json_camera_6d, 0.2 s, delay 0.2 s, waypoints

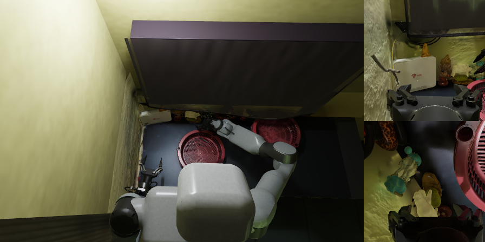R 113 -9 1539, -41 -18 90, -44 90 -2, 88. L -164 213 1351, 19 -79 58, 98 18 -7, 89. Camera 1540, -1 -36 -93
{"right": {"position": [0.113, -0.009, 1.539], "rotation": [0.800, 0.404, 0.444, -0.441, 0.897, -0.022], "gripper": 0.088}, "left": {"position": [-0.164, 0.213, 1.351], "rotation": [0.048, -0.581, -0.813, 0.981, 0.181, -0.071], "gripper": 0.089}}

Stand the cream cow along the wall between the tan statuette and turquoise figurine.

{"right": {"position": [0.131, 0.029, 1.491], "rotation": [0.795, 0.417, 0.440, -0.455, 0.890, -0.022], "gripper": 0.089}, "left": {"position": [-0.164, 0.213, 1.351], "rotation": [0.048, -0.581, -0.813, 0.981, 0.181, -0.071], "gripper": 0.089}}
